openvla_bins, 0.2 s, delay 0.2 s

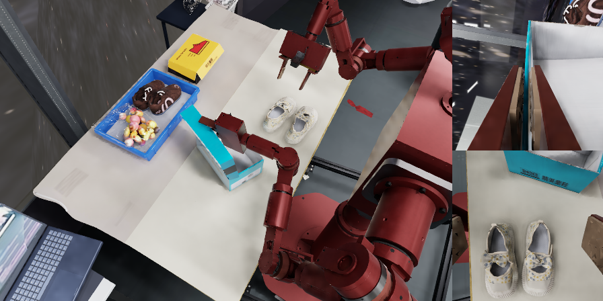R 215 -232 1095, -32 82 48, -80 -50 32, 74. L -68 -90 1024, -85 -39 35, 18 42 89, 3. Camera 1062, -1 -53 -85

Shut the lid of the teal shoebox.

128 128 128 128 128 128 255 134 125 132 121 119 134 0
